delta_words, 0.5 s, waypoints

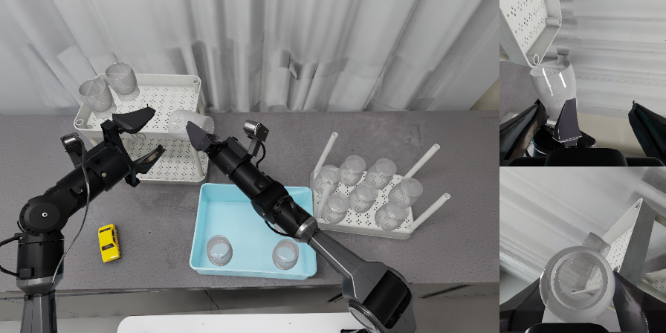R -115 524 414, -69 -8 72, 32 86 40, 63. L -188 461 360, 54 15 83, 4 -99 16, 92. Camera 852, 0 85 52, 100 0 0

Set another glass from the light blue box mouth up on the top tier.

R right 4 up 39 near 11 tipaway 5 ccw 1 tipleft 5 close 11 L right 4 down 14 away 12 tipnear 3 cw 1 tipright 2 open 1
